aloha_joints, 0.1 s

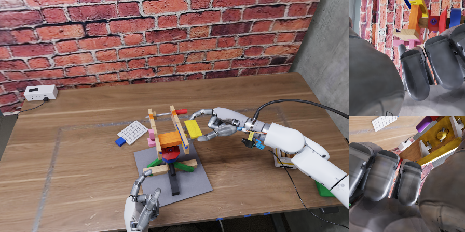R joints -50 -54 -20 -106 18 13 23, 506 -84 226, -16 86 -49, -99 -12 11, 73, tips -68 -125 232, -67 -213 232, -26 -147 133, -5 -150 127, 11 -158 120. L joints 99 8 19 -110 -21 -37 2, 345 71 219, 40 -80 45, 88 19 -44, 75, tips -84 126 218, -84 215 217, -34 149 119, -14 153 120, 4 157 115. Camera 41 66 873, 64 -10 -76, -15 -99 0
[1.731, 0.143, 0.331, -1.928, -0.373, -0.651, 0.029, 0.80, -0.084, 0.126, 0.218, -0.084, 0.215, 0.217, -0.034, 0.149, 0.119, -0.014, 0.153, 0.120, 0.004, 0.157, 0.115, -0.874, -0.949, -0.343, -1.845, 0.321, 0.220, 0.393, 0.78, -0.068, -0.125, 0.232, -0.067, -0.213, 0.232, -0.026, -0.147, 0.133, -0.005, -0.150, 0.127, 0.011, -0.158, 0.120]

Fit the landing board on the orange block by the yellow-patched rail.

[1.731, 0.143, 0.331, -1.928, -0.373, -0.651, 0.029, 0.83, -0.084, 0.126, 0.218, -0.084, 0.214, 0.217, -0.034, 0.149, 0.120, -0.014, 0.153, 0.120, 0.004, 0.157, 0.115, -0.873, -0.945, -0.349, -1.857, 0.315, 0.208, 0.387, 0.33, -0.068, -0.125, 0.232, -0.067, -0.213, 0.232, -0.026, -0.147, 0.132, -0.005, -0.150, 0.127, 0.011, -0.158, 0.120]
